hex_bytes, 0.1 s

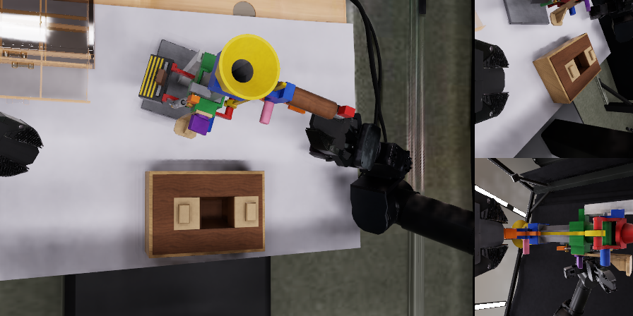R 330 621 85, -85 -48 23, -27 2 -96, 0. L -93 673 30, 67 68 -30, -49 10 -86, 0. Camera 876, 30 95 4, 95 -30 0

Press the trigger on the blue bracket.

7F68008967F980180AFFF800800800800800800FFF
